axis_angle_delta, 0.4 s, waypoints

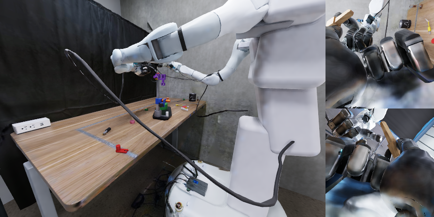R 544 20 450, -47 88 10, -88 -47 4, 13, tips -19 -150 241, -19 -173 242, -5 -143 145, 21 -137 143, 37 -147 131. L 566 58 410, -54 -74 39, 44 -65 -63, 30, tips -43 146 231, -43 187 229, -20 155 132, 0 156 130, 15 166 116. Camera 20 779 294, 52 -82 -26, -84 -54 0

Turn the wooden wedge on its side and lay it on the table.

right position: 0.7 -0.8 -0.2; rotation: 0.75 0.65 -0.12 2.8; gripper: 0.0; middle: 0.0 0.0 0.0; ring: 0.0 0.0 0.0; little: 0.0 0.0 0.0
left position: 0.0 0.0 0.1; rotation: -0.74 0.08 0.67 0.2; gripper: 3.2; thumb: 0.0 0.0 0.0; index: 0.0 0.0 0.0; ring: 0.0 0.0 0.0
